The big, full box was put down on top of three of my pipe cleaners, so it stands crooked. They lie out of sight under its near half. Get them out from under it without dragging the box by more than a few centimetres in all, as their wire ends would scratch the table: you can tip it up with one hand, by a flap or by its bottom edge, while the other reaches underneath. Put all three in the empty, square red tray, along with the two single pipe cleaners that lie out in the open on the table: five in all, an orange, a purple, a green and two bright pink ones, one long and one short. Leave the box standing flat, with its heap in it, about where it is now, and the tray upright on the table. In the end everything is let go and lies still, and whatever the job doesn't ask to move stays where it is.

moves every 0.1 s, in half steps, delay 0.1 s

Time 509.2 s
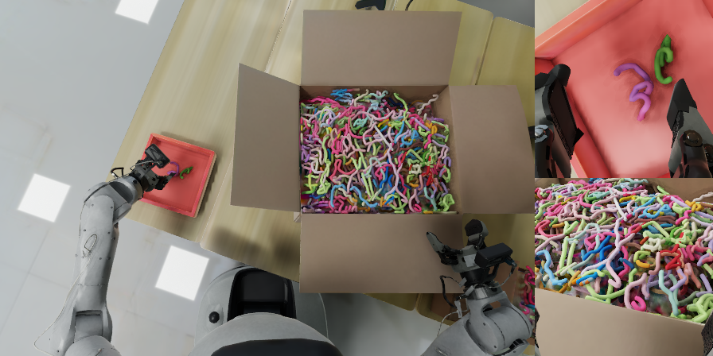C580 R615697261474516595596512524121e577713149 L418751306533574558570522432066e391698192

R546518411501534510500e445448403
R551512401502536504500e442438405
R554502395500536498500e442428411
R552492393498534496500e443420419
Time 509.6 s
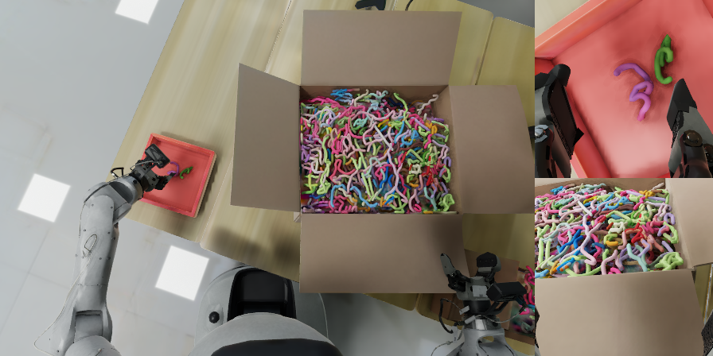C580 R625698243497511599599517501121e566703130 L418751306533574558570522432066e391698192

R548480397499534490500e446416429
R543472402498530486500e448416442
R534466411496526485500e455420455
R527464425496522485500e460426465
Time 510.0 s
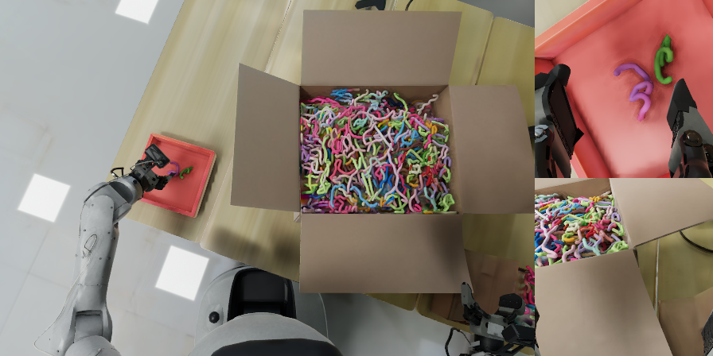C580 R635693223521509597597510478121e556687117 L418751306533574558570522432066e391698192

R517466442496516485500e467438474
R513474457497510488500e478454483
R507484475499506494500e487472490
R501496488e493488495
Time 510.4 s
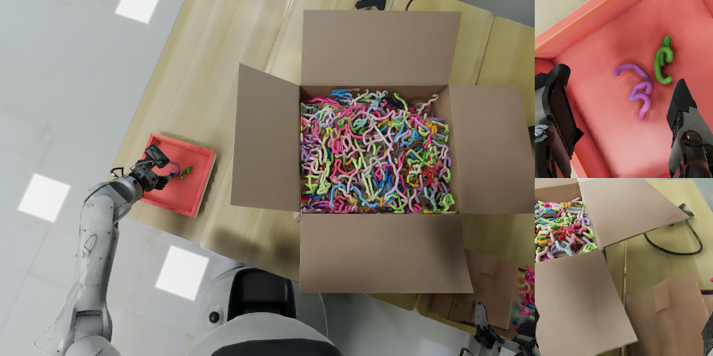C580 R639686213531507595595501469121e550676112 L418751306533574558570522432066e391698192

hold
hold
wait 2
L502498502502500502500e500500500
L507496509505502507500e498496502
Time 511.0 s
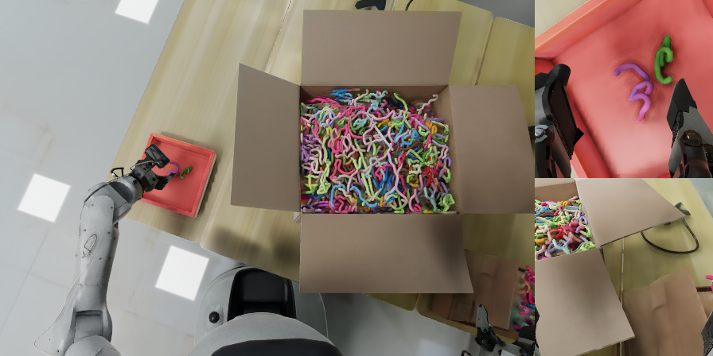C580 R639686212532508594595500468121e549675112 L418751306533574559570523432066e391698192

L516490518513506514500e493492505
L527482527520510518500e491490507
L543476531528514523500e489486509
L559468531535520526500e485482508
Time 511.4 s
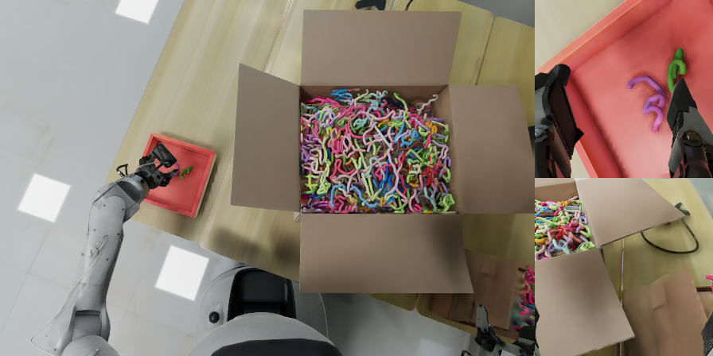C580 R639686212532508594595500468121e549675112 L421749311528570566564538433066e389697193

L578460523539528527500e483480510
L595452513545534527500e483478510
L617446495550542524500e481476510
L638446469552552520500e481474508
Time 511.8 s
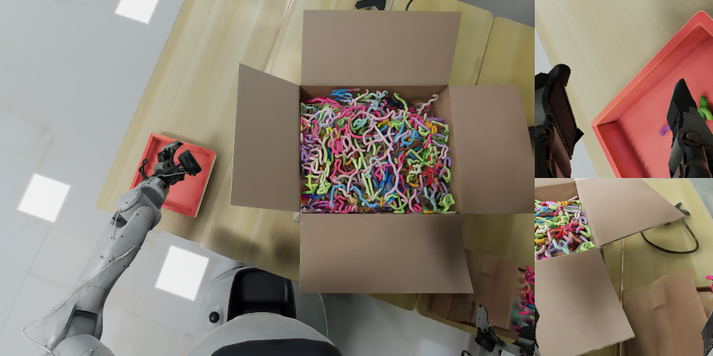C580 R639686212532508594595500468121e549675112 L437740315531552580540569440066e386692194

L652448439552558518500e481474508
L660452405549564516500e481472506
L660458371545570509500e481472506
L646464346544570505500e481472504
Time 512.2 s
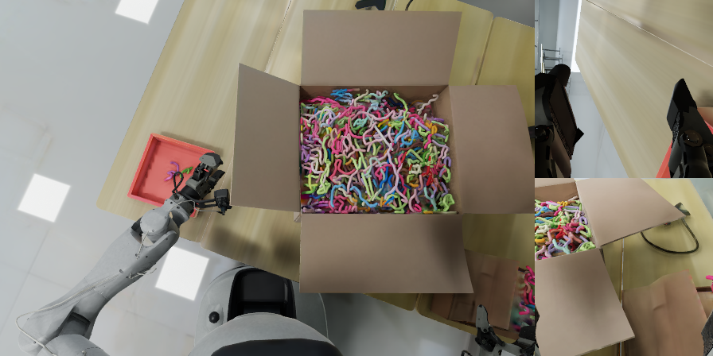C580 R639686212532508594595500468121e549675112 L469728301561525575509592462066e382687196

L627476325538570504500e484474502
L606482315532568502500e486476500
L579484320527562497500e486478498
L555488333521554496500e488480499
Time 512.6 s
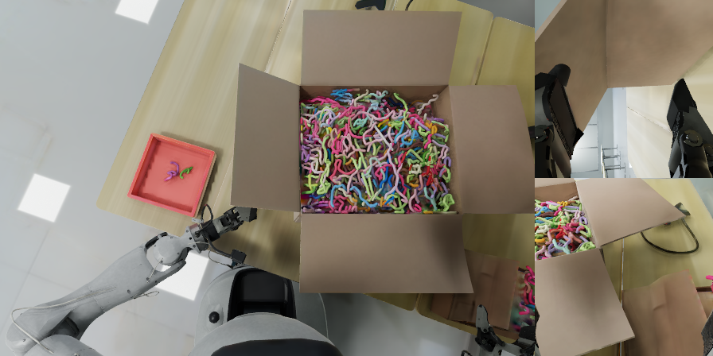C580 R639686212532508594595500468121e549675112 L494723265591509541495599488066e379682196

L534490361516544498500e490484499
L520492396510532497500e492488499
L511494441506518499500e496492500
L505498476502508500500e498498500
